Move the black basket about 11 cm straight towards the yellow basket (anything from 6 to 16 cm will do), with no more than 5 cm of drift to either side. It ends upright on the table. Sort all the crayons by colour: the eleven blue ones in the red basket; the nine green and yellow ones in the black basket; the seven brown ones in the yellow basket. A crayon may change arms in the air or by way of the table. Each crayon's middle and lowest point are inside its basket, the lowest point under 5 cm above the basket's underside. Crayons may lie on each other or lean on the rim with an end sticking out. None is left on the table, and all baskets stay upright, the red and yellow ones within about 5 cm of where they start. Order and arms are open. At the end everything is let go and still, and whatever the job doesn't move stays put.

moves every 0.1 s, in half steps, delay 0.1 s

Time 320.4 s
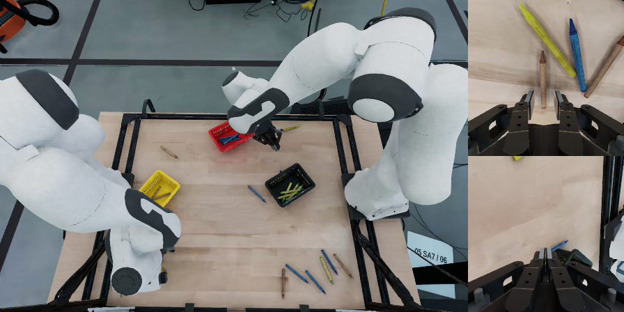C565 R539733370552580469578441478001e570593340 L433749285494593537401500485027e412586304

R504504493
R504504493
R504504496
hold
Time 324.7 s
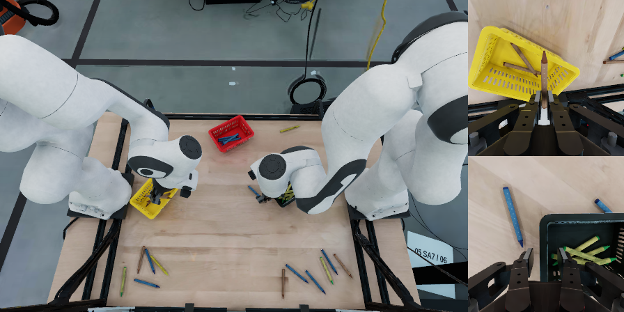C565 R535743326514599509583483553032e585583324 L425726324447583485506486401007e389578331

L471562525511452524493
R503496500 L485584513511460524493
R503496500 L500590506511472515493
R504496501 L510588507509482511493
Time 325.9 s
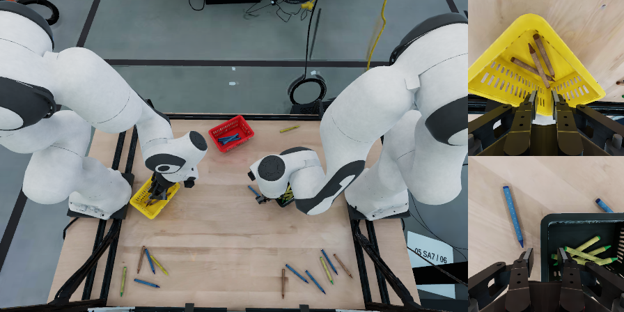C565 R535743326515598509583483553032e584584324 L423736326441577477526491404019e408581330

L517470511504496498500
L513474512504496498500
L513476512506496500500
L513476512506494500500
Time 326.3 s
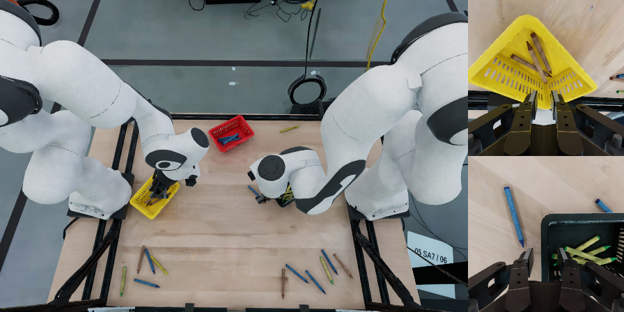C565 R534743326514599509583483552032e585583324 L425733326441578477525490404019e404580331

L515478514506494500500
L513478515506494500500
L513480515506494500500
L509486514506496500500
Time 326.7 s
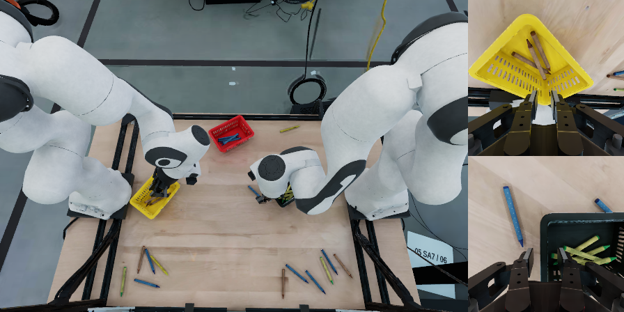C565 R535743326515598509583483552032e585583324 L426730326441578477525491404019e401579331

L508490512506496500500
L508494512506496500500
L506496511506494503500
L505498513506494503500
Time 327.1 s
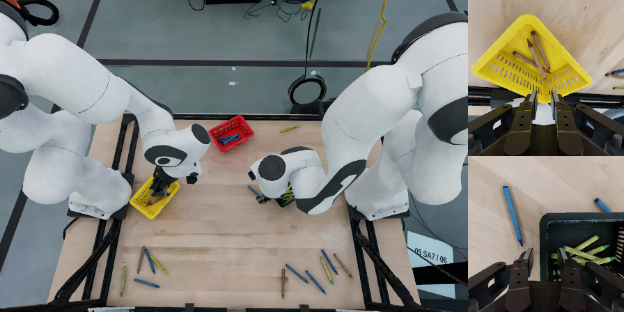C565 R535743326515598509583483552032e585583324 L426729326442578477525490404019e399579331

L505498513506494503500
L506498511504496501500
L505498507
L503500503
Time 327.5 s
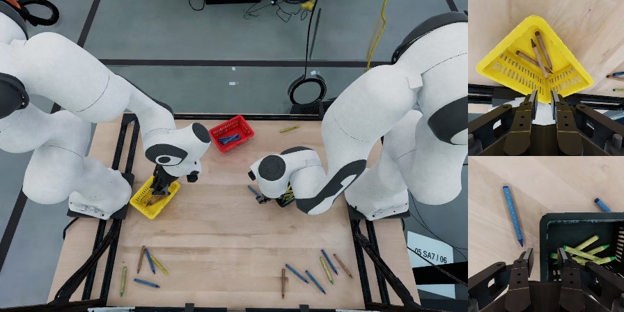C565 R535743326515598509583483553032e585583324 L427729328442578477527493404019e399579331

hold
hold
hold
R500500500500500500468 L505502474496514496500
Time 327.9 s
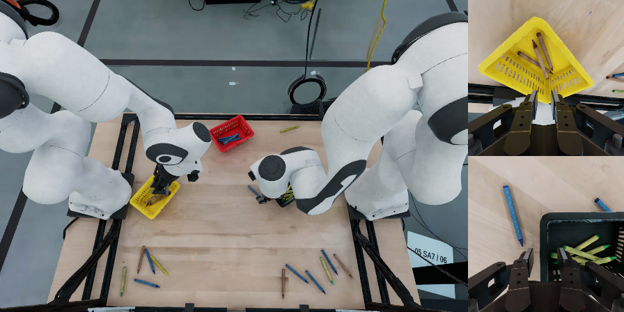C565 R535743326515598509583483553032e585583324 L427729328442578478528493404019e399579331

R500500500500500500468 L512502449493530493500
R500500500500500500472 L517502426490544491500
R500500500500500500482 L521502408487552488500
R500500500500500500490 L521504403485556486500
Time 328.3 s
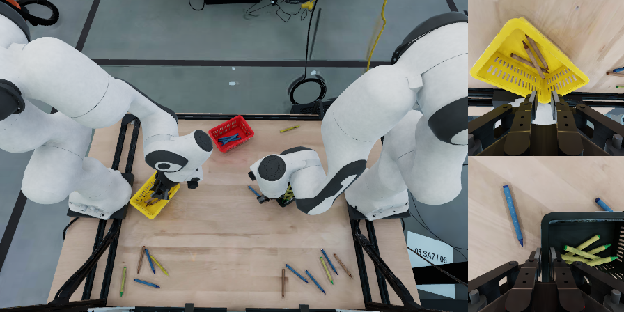C565 R535743326515598509583483553010e585583324 L428728322440579486512491401019e399579329

R500500500500500500490 L520506404485556486500
R499500501500500500490 L517508407487554485500
L514510410487554485500
R500490500 L512510413487554485500
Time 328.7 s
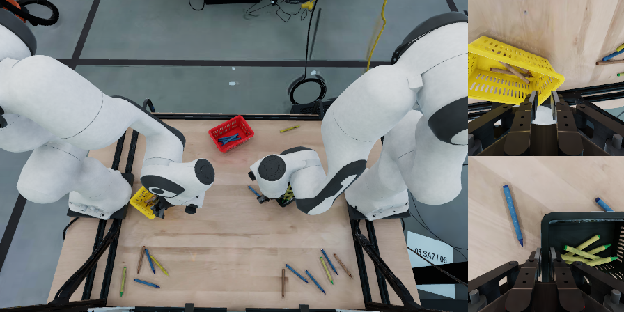C565 R535743326515598509583483553010e585583324 L430728311442581500483488402019e399579325

R500478500 L508512415487554485500
R505466486 L502514418488556486500
R514460470 L499514421488556486500
R518474462 L495518425490558488500
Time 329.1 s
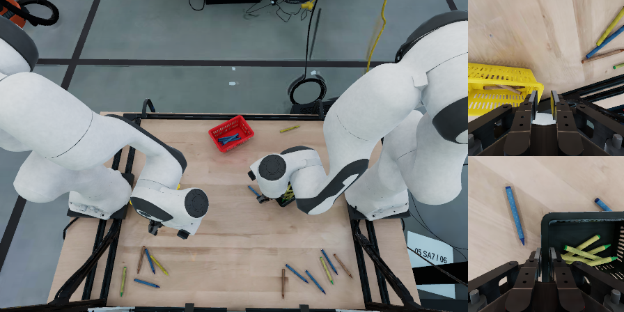C565 R535740325514599509583483553010e587582324 L431728300448585512458486410019e398579321

R519494458 L494522429490560488500
R517512470 L493526431492560488500
R513524482 L490530431492560488500
R507528493 L486532430492560488500
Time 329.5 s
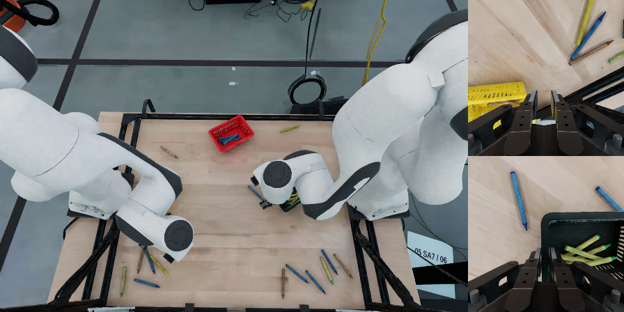C565 R537739320514599510582483554010e590581323 L430729291458588523434489425019e397579318

R500530497 L481532429491560489500
R497526497 L477532430491560489500
R496522499 L474532430491560492500
R494516497500504500522 L470530429491560492500
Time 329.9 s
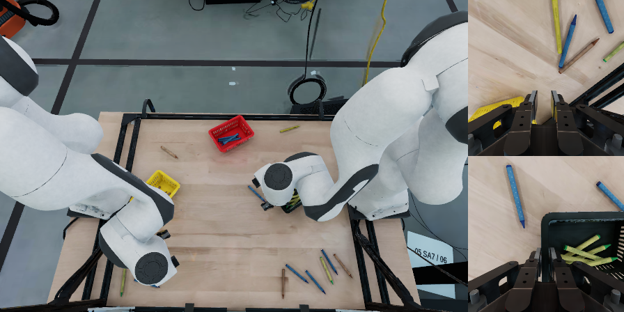C565 R538741319515598510582482554010e589582323 L428732283472590532416493446019e397580314

R493512499500504500522 L467530429493560493500
R491494498500502500521 L464532427493560493500
R490476496500502500511 L460532425493560493500
R483450501497496494500 L454534423494560495500
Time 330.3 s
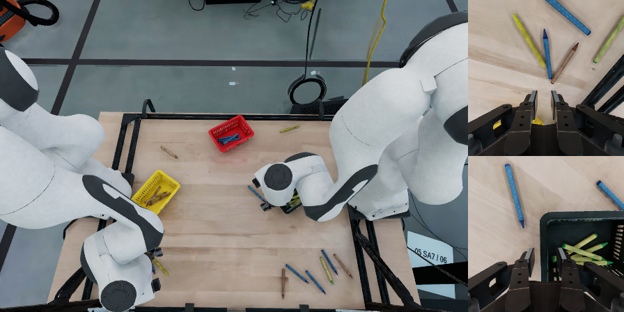C565 R538741319514598510583483553032e590582323 L425734275486592537404497473019e397580310

R478426507495490490500 L448536420494558495500
R466430528491478483500 L450550433496550496500
R455444549486468479500 L454564447496544499500
R453466569482462472500 L463570469496528502500
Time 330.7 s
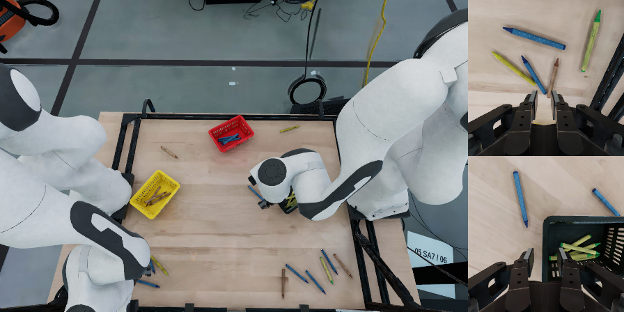C565 R535733321519598509577480560031e593580325 L420738267502592539400502501019e399582305

R455486581479460470500 L470570486496516504500
R463498585477458468500 L476562494496506507500
R470508583477458468500 L481552497496504507500
R485512581476458467500 L483542492495502506500
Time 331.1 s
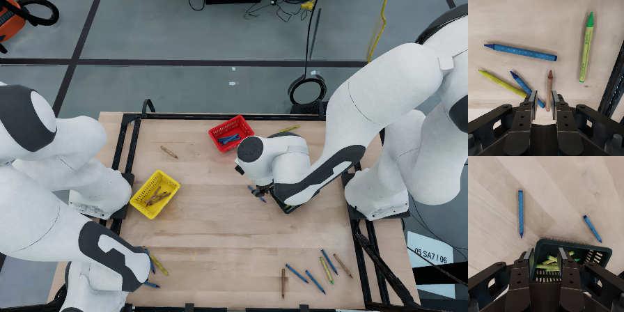C565 R530729334531595504558477578031e590581327 L419746267504592539400501507019e405585299

R498514579473458467500 L483534489496502504500
R510520575472460469500 L481526488494502503500
R520524573469460469500 L481520485494502503500
R530536565468462470500 L481516485494502503500
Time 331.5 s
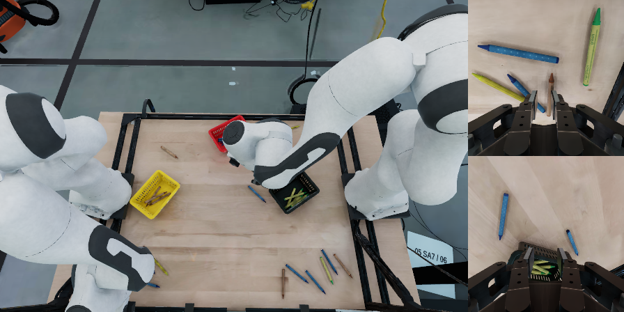C565 R532730344542591501540480589031e584584330 L419748268504592539400501507019e407587297

R535544562468462470500 L481514485494502503500
R541556556465462470500 L481514485494502503500
R542560549466464472500 L480514487494502503500
R530550535474474479500 L481514491
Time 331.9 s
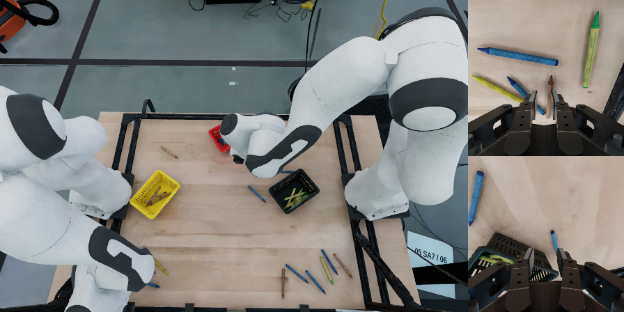C565 R540737352555584496519492598031e575589333 L418748266503593538400501507019e407587296

R525548523481480482500 L487510496
R522542515484484485500 L493506499
R519538509487486488500
R516534509490490491500
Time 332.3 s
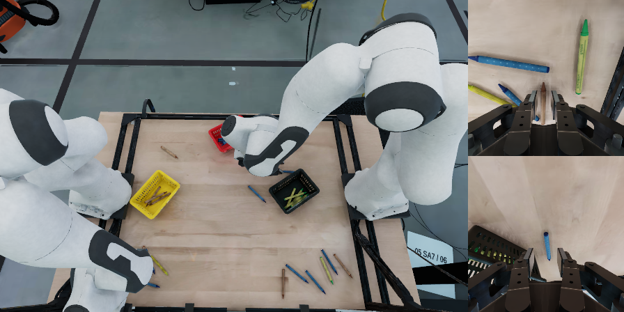C565 R545743354560580495512497599031e570592335 L416750266503593537400500507019e408588295

R512530508491494495500 L503498500
R507528510494496497500
R503524508
R502524507
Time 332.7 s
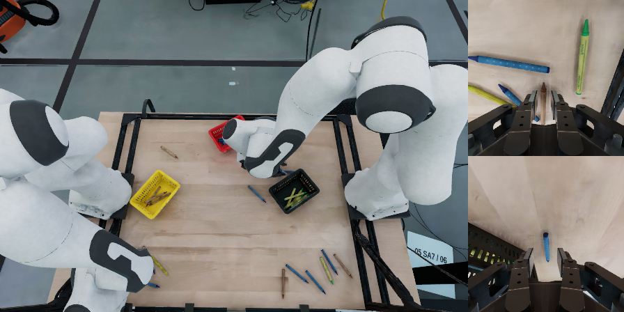C565 R547745354561579495511498599031e568594335 L417750266503593537400500507019e408588295

R505524507
R506522505
R506522505
R507522504
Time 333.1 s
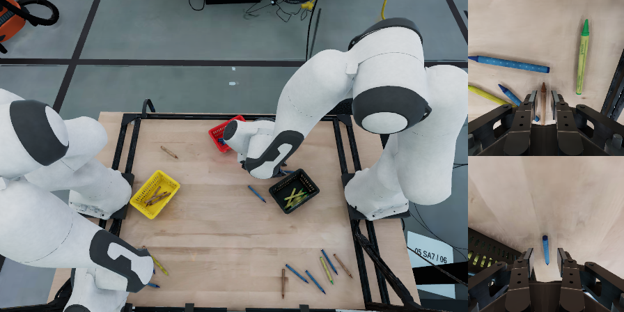C565 R547747354561579495511498599031e567595335 L417750266503593537400500507019e408588295

R507520504
R504516504
R504514504
R502512504
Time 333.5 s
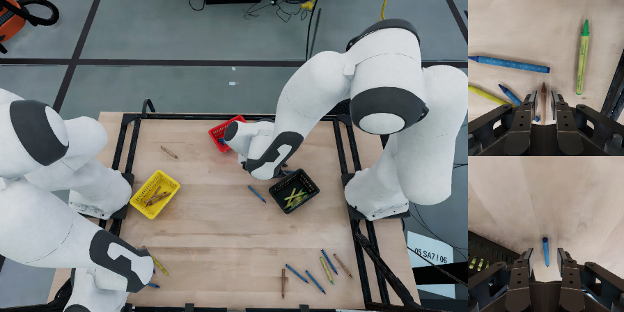C565 R548748354562579495511498599031e566595336 L417750266503593537400500507019e408588295

R502512504
R502512504
R503510506
R502508504
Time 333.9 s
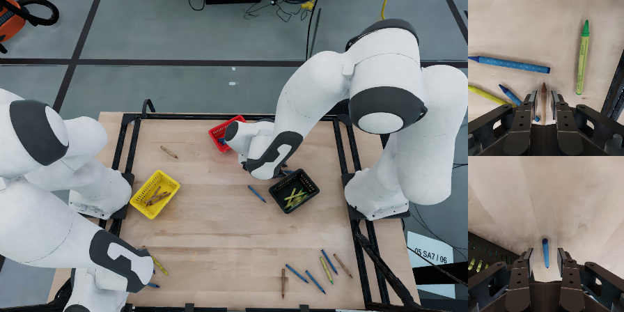C565 R548749354561579494510499599031e566596336 L417750266503593537400500507019e408588295

R500504503
hold
hold
R497498500
